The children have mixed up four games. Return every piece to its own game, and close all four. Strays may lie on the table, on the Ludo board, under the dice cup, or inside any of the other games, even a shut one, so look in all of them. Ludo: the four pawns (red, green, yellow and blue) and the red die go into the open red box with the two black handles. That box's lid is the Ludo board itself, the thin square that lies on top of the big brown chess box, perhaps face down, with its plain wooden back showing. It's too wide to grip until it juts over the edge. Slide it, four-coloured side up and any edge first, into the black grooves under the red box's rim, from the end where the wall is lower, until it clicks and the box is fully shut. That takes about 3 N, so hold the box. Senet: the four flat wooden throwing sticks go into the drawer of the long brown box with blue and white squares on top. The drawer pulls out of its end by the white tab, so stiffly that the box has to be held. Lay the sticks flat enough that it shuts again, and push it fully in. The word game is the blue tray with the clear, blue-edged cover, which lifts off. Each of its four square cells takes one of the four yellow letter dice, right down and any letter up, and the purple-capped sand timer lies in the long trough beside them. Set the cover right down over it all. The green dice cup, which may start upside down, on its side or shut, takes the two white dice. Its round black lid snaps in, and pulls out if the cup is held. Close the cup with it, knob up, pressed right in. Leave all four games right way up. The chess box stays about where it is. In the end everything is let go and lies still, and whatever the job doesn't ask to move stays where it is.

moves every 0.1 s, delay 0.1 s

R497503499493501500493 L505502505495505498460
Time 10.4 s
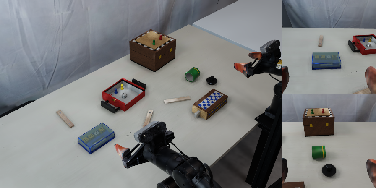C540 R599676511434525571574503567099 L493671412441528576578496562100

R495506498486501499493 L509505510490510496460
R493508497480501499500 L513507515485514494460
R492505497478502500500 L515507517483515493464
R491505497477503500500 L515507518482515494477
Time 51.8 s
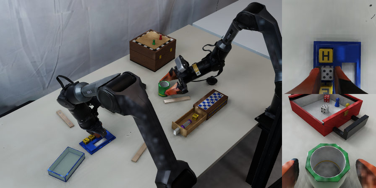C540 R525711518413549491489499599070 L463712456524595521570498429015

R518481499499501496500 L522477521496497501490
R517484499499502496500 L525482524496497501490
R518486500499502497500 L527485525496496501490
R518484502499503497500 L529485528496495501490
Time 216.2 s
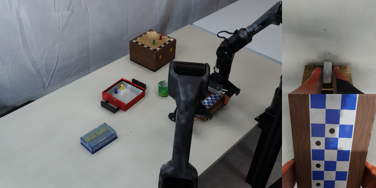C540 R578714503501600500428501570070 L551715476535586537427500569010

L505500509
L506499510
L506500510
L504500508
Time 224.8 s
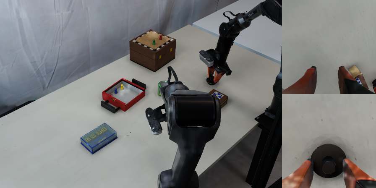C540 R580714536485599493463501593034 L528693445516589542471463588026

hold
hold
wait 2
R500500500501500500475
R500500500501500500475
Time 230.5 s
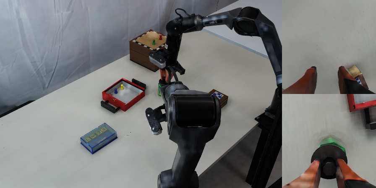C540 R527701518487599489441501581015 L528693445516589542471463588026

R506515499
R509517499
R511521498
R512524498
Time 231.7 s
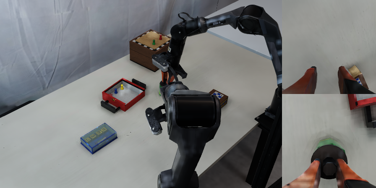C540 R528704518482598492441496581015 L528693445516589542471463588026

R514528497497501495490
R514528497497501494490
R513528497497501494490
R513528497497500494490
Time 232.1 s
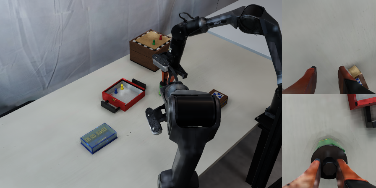C540 R528704518481598492441495581015 L528693445516589542471463588026

R514528497497500494490
R514529497497500494490
R514528497497501494490
R508520499497501494490
R502512500497501494490
R499507500497501493490
R494500500497501494490
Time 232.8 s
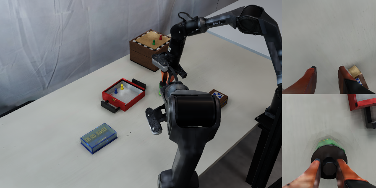C540 R527704518483598491441497581015 L528693445516589542471463588026

R496500500498501496518
R498501500499500498518
R500501499500500499512
R501502499
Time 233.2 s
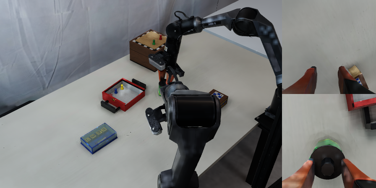C540 R526704519486598489442501581031 L528693445516589542471463588026

R501502499
R500502499
hold
hold
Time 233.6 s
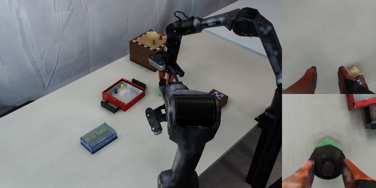C540 R526704519487599490442501581031 L528693445516589542471463588026

hold
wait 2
R501487501500500502500
R502474502501500503500
R501465512500505506500
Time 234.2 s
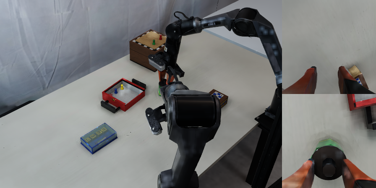C540 R526704519487599489442501581031 L528693445516589542471463588026

R499461522499510508500
R499467536497515510500
R498474541495518511500
R498482532495514509500
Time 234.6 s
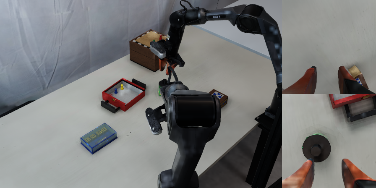C540 R526694526479597491450497586031 L528693445516589542471463588026

R497484532495514510500
R496484534495515510500
R497488531496514509500
R497487534496514510500
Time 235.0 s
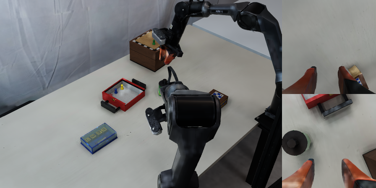C540 R526689536469594491464497593031 L528693445516589542471463588026

R496486537496515511500
R495486535496514511500
R494485539497514512500
R494484541497514512500
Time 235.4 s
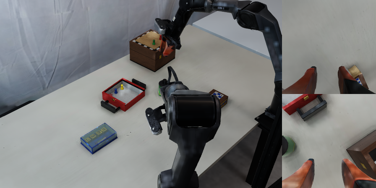C540 R526686546459591492478499598031 L528693445516589542471463588026

R494485539498513512500
R495484539498513512500
R496485536498512511500
R496486533499511511500
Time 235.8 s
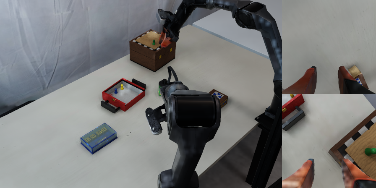C540 R525683557449586496491500600031 L528693445516589542471463588026

R497488528499509510500
R497490522499507508500
R497490519500506507500
R497491517500505506500
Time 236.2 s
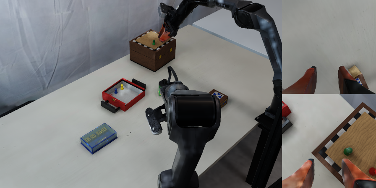C540 R524680564443582499499501600031 L528693445516589542471463588026

R498492516500505506500
R498492515500505506500
R499492515500505505500
R498492515500505505500
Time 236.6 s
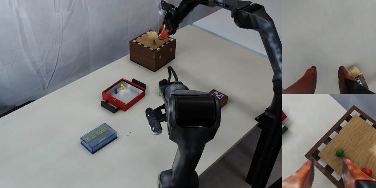C540 R524679567440580500502501600031 L528693445516589542471463588026

R498492515500505505500
R499493511500504504500
R500495508500503504500
R500495507500502503500
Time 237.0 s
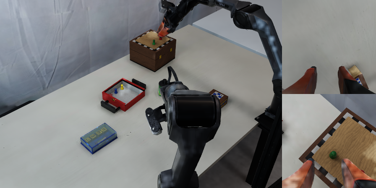C540 R523679570439579502504501600031 L528693445516589542471463588026

R500495506501502503500
R500496506501502503500
R500496506501502503500
R501497504
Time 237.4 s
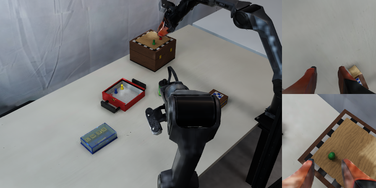C540 R523678571437578502506501600031 L528693445516589542470463588026

R501498502
R501498501
R500497500
R500497500
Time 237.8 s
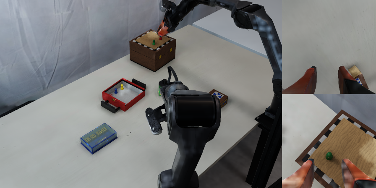C540 R523678572436577503507501600031 L528693445516589542471463588026

hold
hold
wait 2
R495508500
R490515500500499500500
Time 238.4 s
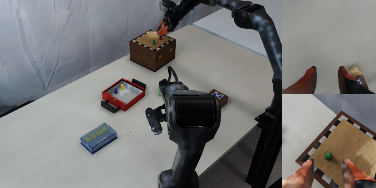C540 R523678572436577504507501600031 L528693445516589542470463588026

R490515500
R489519499
R488517498
R487515498
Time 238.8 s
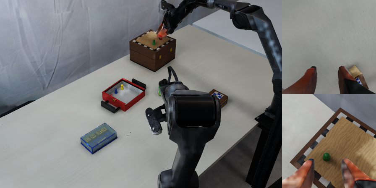C540 R522682573436577504507501600031 L528693445516589542470463588026

R487513498
R489511498
R490510498
R490509498
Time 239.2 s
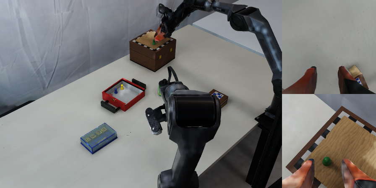C540 R520686573436577504507501600031 L528693445516589542470463588026

R490509498
R490509498
R492507498
R493504498
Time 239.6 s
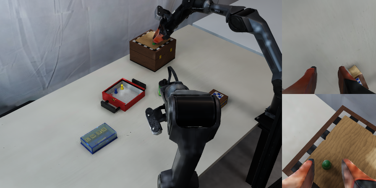C540 R518688573436577504507501600031 L528693445516589542470463588026

R494502498
R494502497
R495502497
R495503497
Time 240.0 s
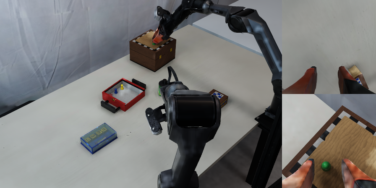C540 R518688573436577504507501600031 L528693445516589542470463588026

R496502498
R498501498
hold
hold
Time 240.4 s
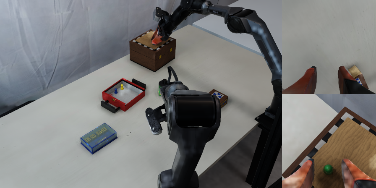C540 R517689572436577503506501600031 L528693445516589542470463588026

hold
hold
R500500500500500500474
R500500500500500500474
R500500500500500500487
